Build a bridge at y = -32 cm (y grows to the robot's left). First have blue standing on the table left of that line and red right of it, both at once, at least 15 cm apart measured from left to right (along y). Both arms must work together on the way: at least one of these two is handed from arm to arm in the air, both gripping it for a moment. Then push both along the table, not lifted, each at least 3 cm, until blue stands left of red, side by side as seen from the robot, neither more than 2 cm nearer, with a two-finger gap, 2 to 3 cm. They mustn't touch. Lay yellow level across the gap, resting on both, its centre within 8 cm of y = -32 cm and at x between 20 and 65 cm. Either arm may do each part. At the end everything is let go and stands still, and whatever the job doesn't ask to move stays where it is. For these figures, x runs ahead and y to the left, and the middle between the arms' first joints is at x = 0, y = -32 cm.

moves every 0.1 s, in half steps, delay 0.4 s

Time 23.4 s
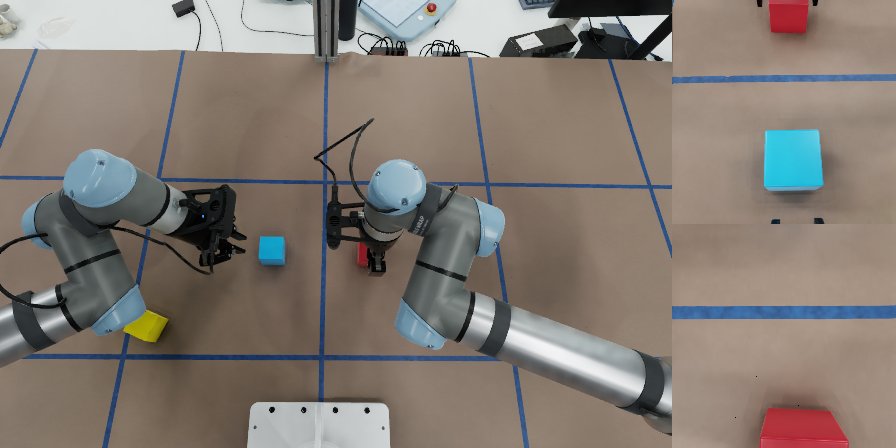C569 R525693306500600500501500600071 L456682307540592499499500400026

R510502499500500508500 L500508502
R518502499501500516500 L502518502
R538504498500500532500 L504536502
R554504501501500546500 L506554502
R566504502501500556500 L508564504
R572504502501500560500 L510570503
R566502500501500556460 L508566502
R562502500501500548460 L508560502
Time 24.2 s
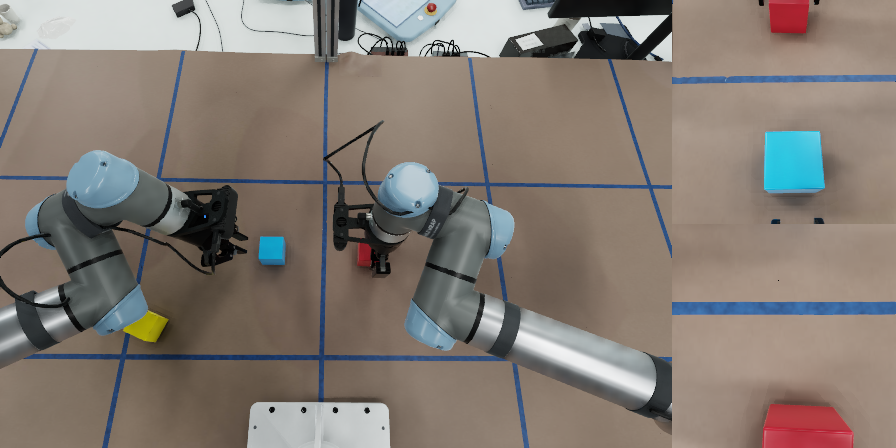C569 R528694306489599500501500600071 L457685308540591499499500400026

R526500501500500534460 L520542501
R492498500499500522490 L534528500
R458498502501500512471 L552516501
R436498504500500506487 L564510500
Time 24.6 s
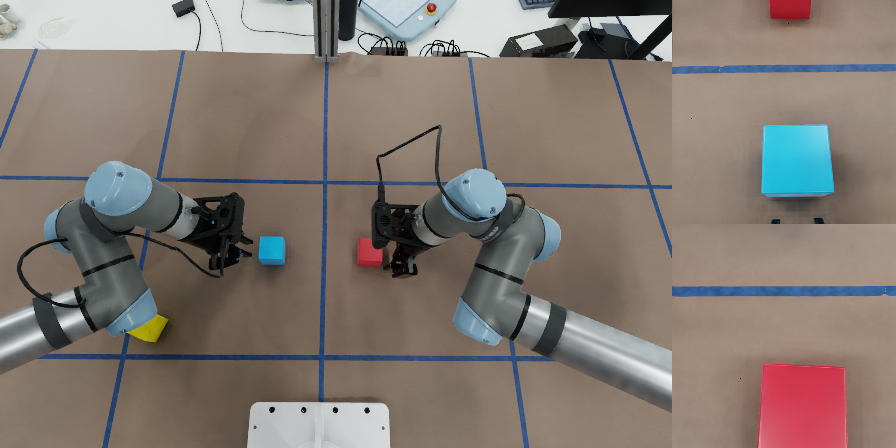C569 R535695306468595500501500600071 L458692308540591499499500400026

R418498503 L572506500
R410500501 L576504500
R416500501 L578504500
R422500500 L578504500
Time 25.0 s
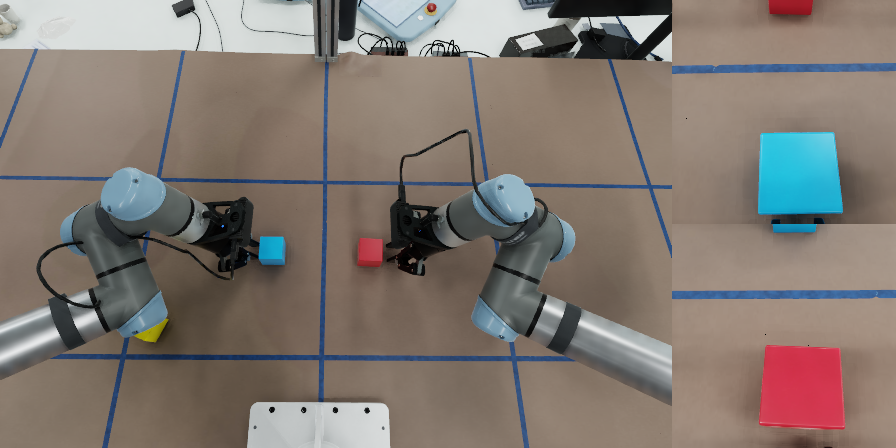C569 R532695306460592501501500600029 L464695308541591499499500400026

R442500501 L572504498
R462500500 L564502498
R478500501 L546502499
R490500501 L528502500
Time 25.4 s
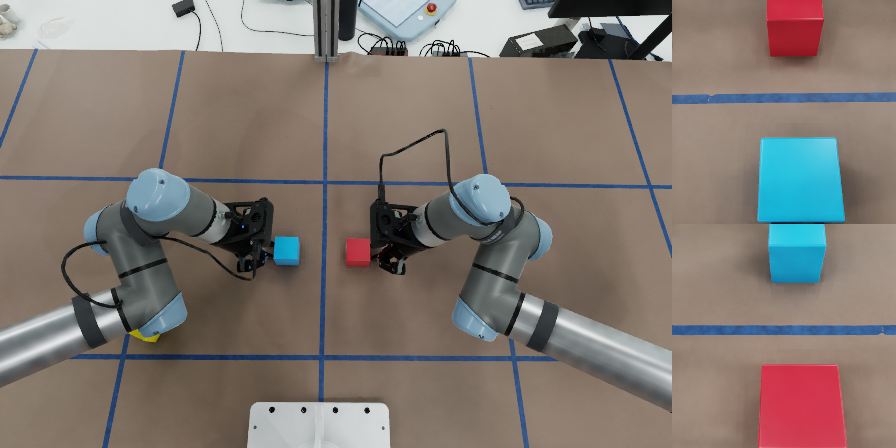C569 R522695306459591501501500600026 L473695308541591499499500400026

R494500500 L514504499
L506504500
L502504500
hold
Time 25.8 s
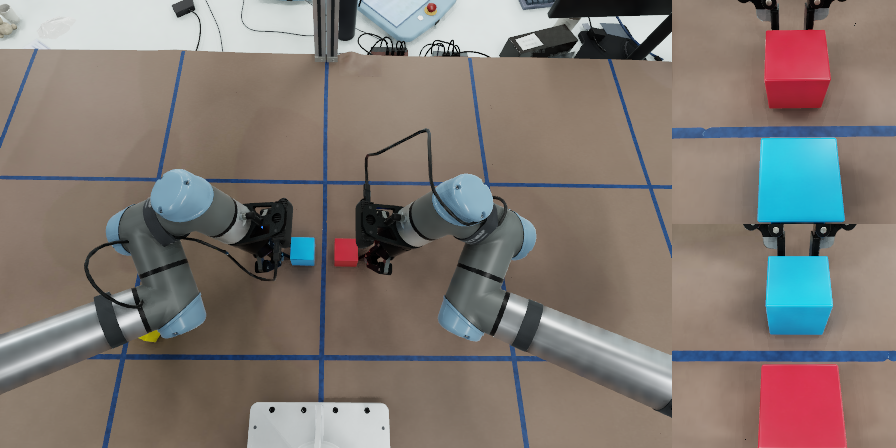C569 R519695306459591501501500600026 L480695308541591499499500400026

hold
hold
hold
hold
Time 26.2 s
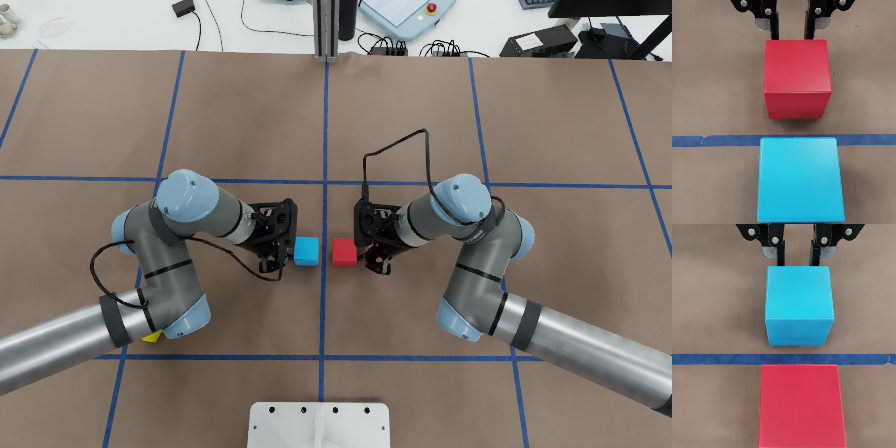C569 R518695306459591501501500600026 L480695308540592499499500400026

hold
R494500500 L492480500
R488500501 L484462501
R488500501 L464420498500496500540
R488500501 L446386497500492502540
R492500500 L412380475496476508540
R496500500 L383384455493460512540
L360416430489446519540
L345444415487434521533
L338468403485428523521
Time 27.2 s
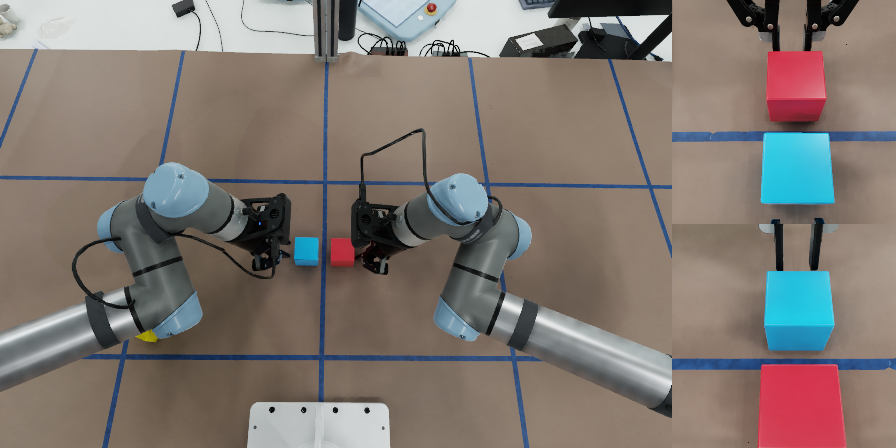C569 R517695306459591501501500600026 L476686307540592500501500400040

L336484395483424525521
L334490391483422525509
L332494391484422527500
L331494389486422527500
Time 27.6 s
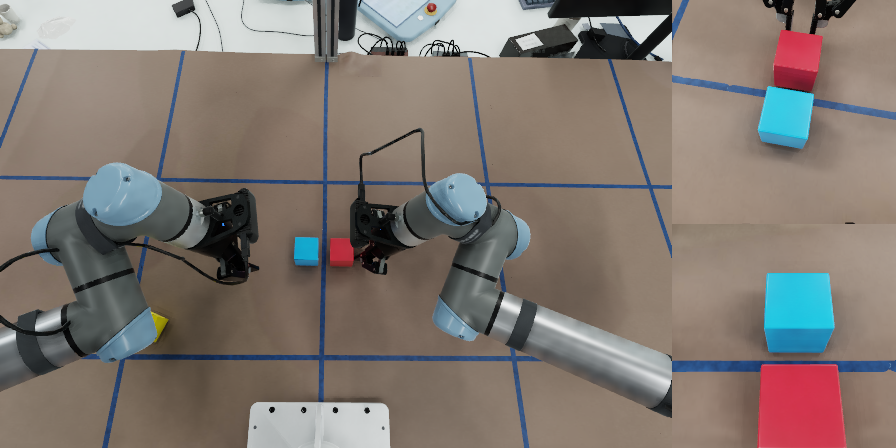C569 R517695306459591501501500600026 L456676297530595504528495404083

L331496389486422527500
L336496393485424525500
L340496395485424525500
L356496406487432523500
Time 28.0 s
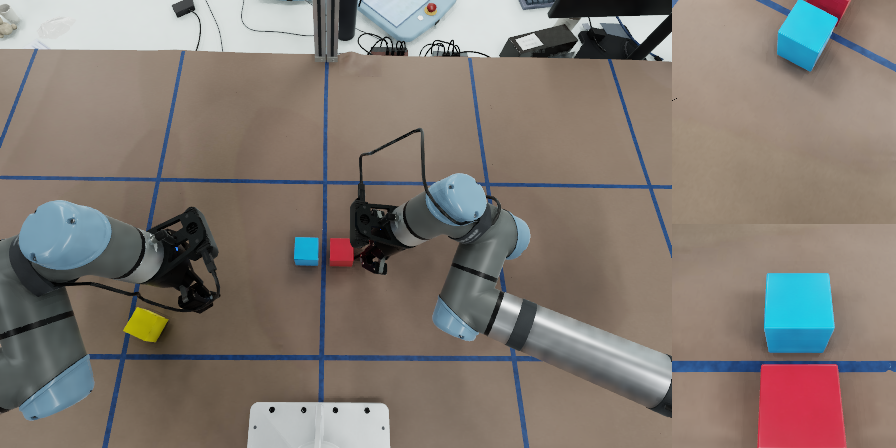C569 R517695306459591501501500600026 L436676284518598505558494419087

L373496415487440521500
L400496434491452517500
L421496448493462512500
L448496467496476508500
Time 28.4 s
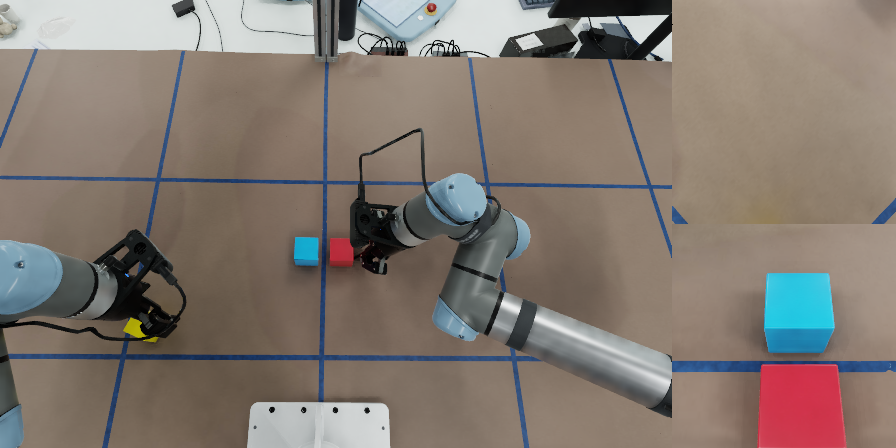C569 R517695306459591501501500600026 L419676273507600504579496438087

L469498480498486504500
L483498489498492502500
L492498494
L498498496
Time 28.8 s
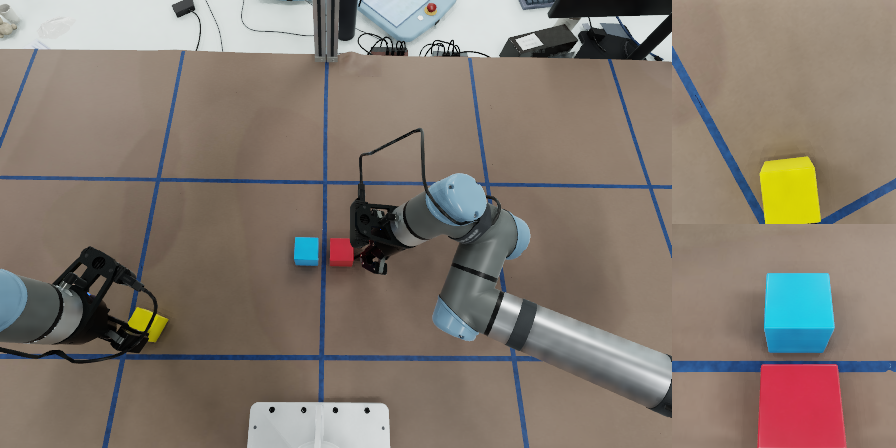C569 R517695306459591501501500600026 L407675265500600500590500456087

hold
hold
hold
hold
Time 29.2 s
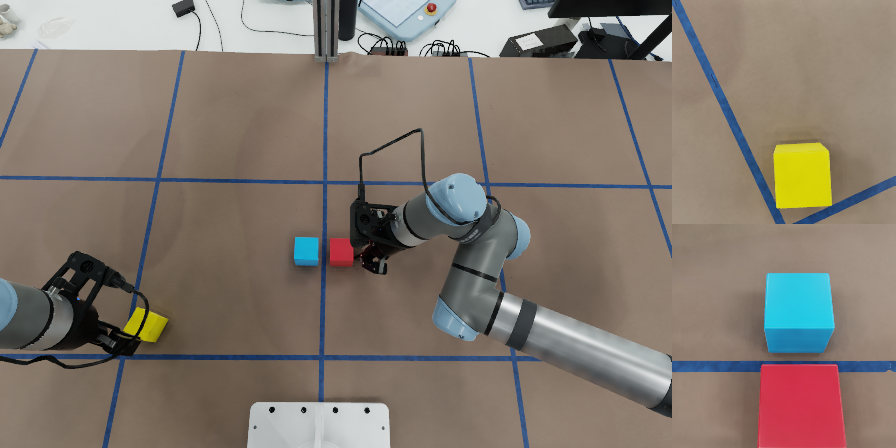C569 R517695306459591501501500600026 L405676264499600500591501458087

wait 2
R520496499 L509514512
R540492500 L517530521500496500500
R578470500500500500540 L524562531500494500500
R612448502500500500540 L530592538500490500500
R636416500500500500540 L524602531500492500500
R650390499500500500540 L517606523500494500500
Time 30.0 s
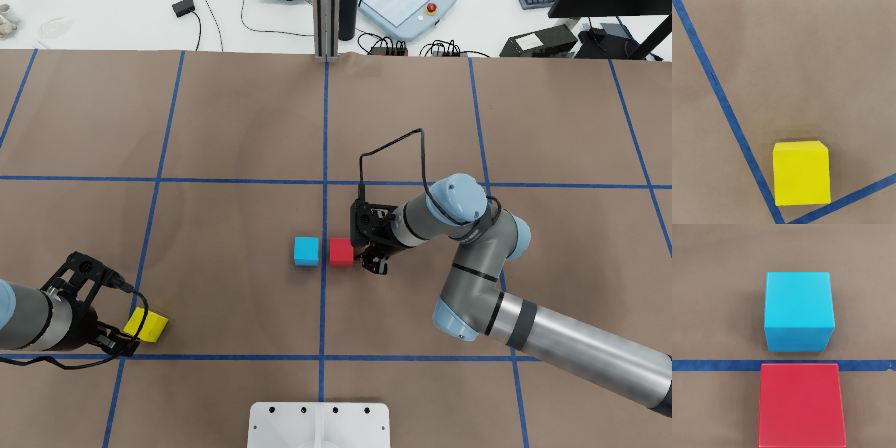C569 R519695306460592500501500600026 L406677264499600500591500458087

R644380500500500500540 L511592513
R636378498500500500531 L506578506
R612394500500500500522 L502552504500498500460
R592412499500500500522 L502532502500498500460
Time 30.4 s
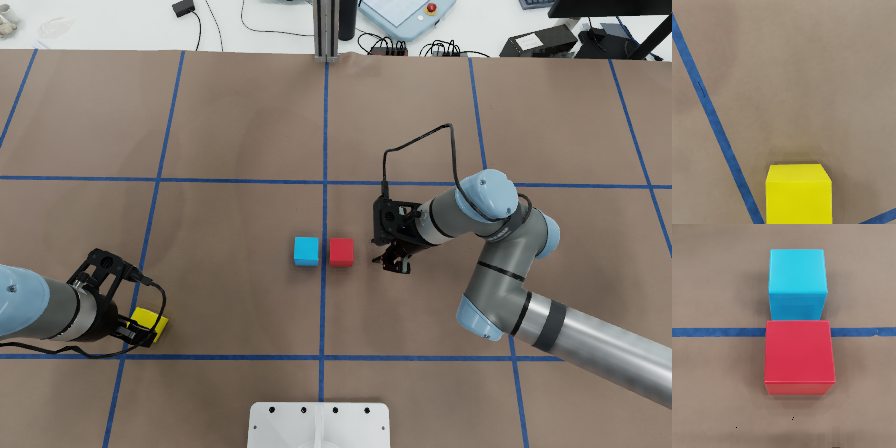C569 R534686306460592500501500600062 L409688268500600500592500461087

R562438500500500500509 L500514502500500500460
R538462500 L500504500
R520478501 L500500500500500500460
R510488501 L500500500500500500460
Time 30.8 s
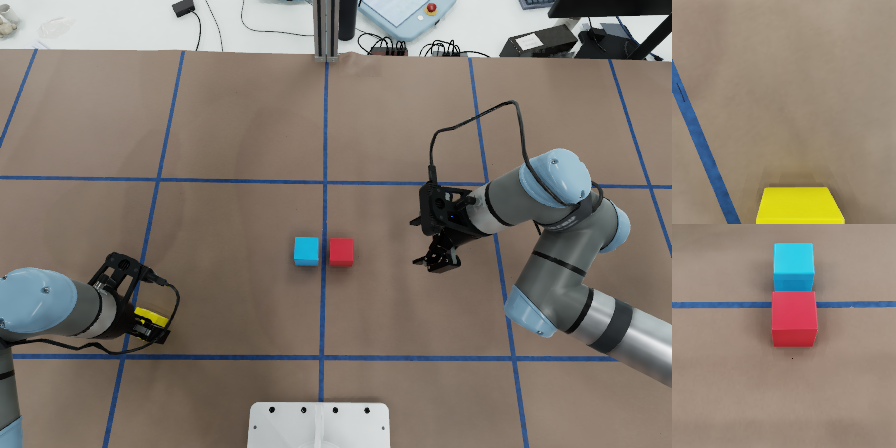C569 R548674306460592500501500600088 L409695268500600499593500462080

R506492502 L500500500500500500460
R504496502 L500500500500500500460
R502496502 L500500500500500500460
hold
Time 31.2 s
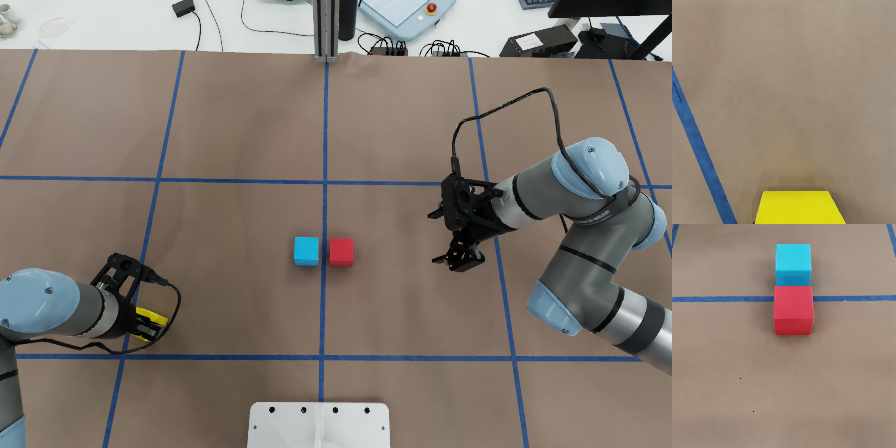C569 R551670306460592500501501600088 L409695269500600500593500462051

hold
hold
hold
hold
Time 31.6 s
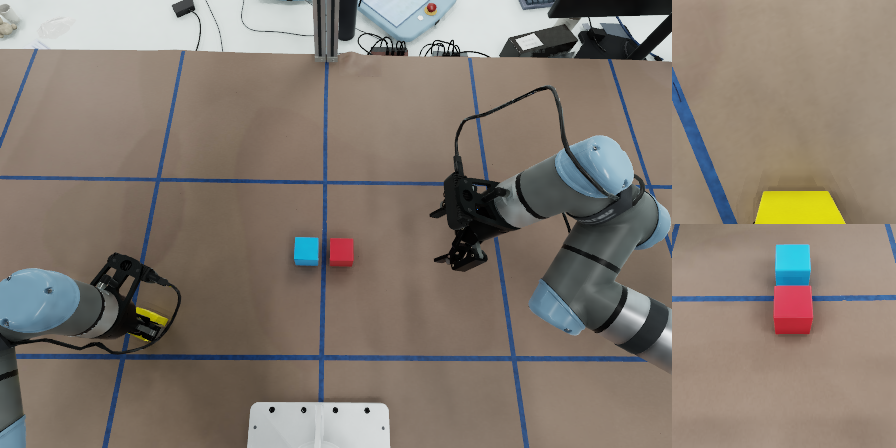C569 R552670306460592500501500600088 L409695269500600500593500462051

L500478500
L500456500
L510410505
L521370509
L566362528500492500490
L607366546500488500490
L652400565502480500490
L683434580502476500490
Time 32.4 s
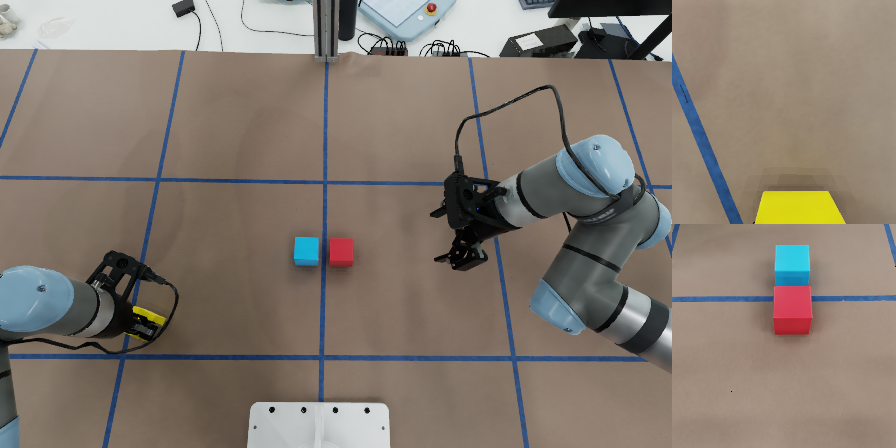C569 R552670306460592500501500600088 L411686269500600499593500462051

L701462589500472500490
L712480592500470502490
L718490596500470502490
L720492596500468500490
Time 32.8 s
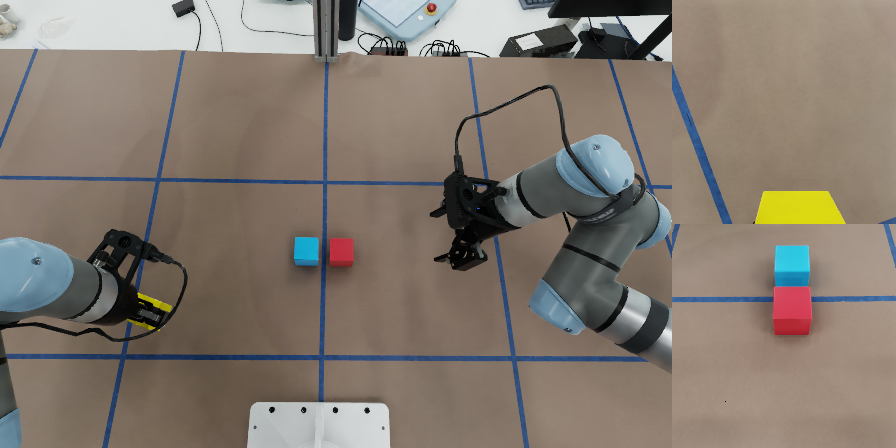C569 R552670306460592500501500600088 L427673276500600500595500469051

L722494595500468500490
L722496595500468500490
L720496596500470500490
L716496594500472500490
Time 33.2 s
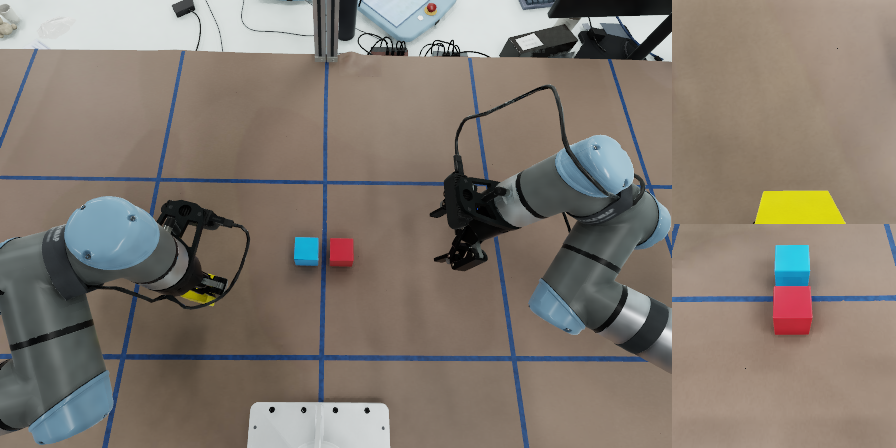C569 R552670306460592500501500600088 L449672286499600500598500479051

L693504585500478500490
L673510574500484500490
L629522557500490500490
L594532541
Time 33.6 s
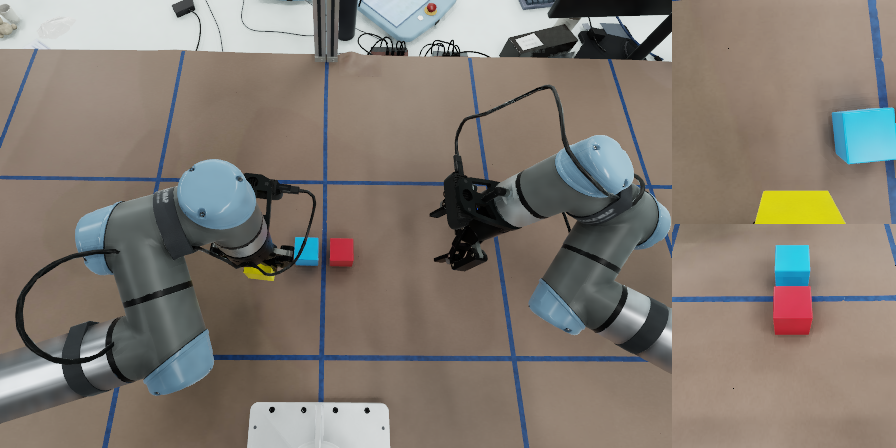C569 R552670306460592500501500600088 L479672298500600500600500493051

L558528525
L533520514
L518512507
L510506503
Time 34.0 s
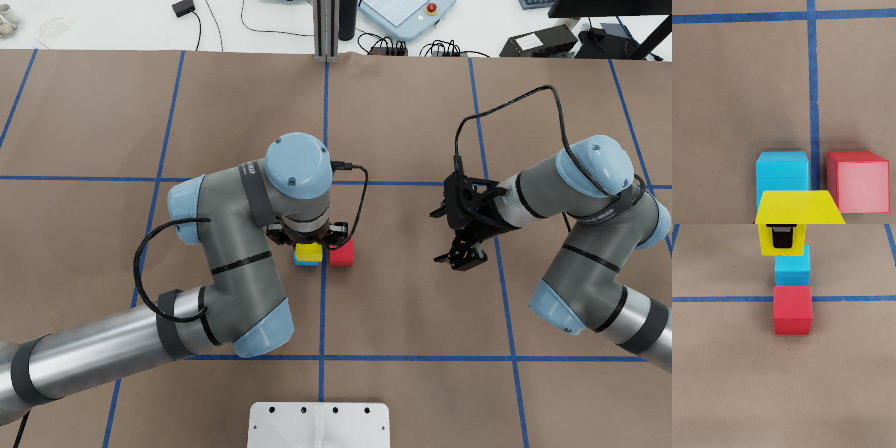C569 R552670306460592500501500600088 L495674305500600500600500498051

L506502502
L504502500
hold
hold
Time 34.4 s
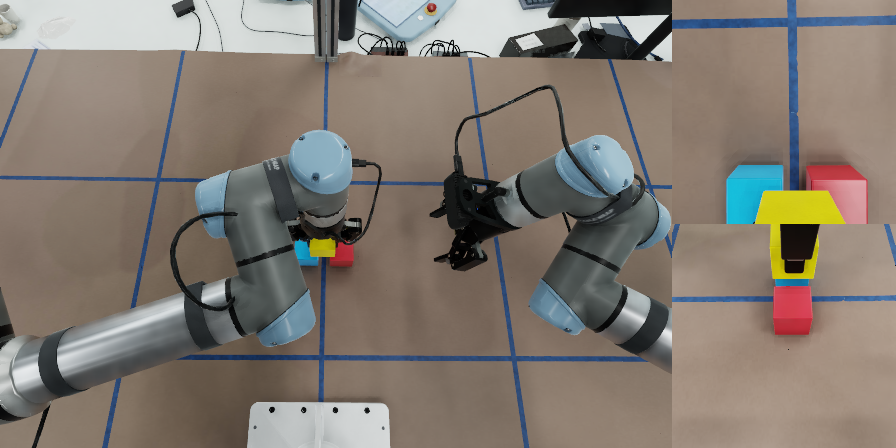C569 R552670306460592500501500600088 L498676307500600500600500499051

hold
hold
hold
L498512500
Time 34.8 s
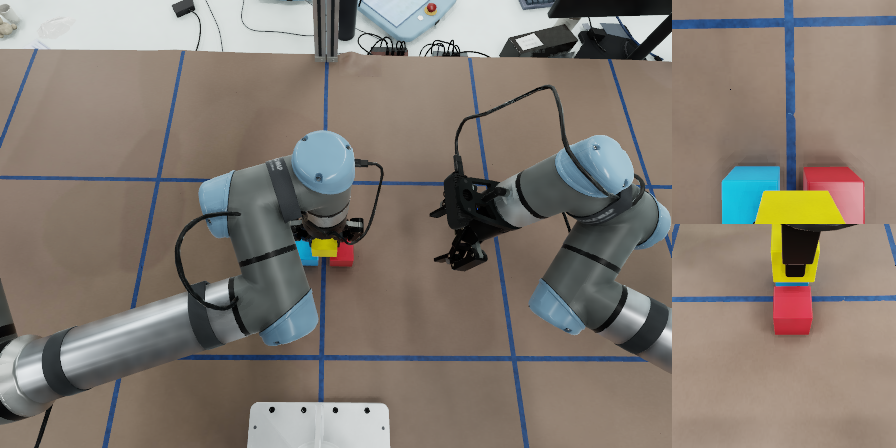C569 R552670306460592500501500600088 L499677307500600500600500499051

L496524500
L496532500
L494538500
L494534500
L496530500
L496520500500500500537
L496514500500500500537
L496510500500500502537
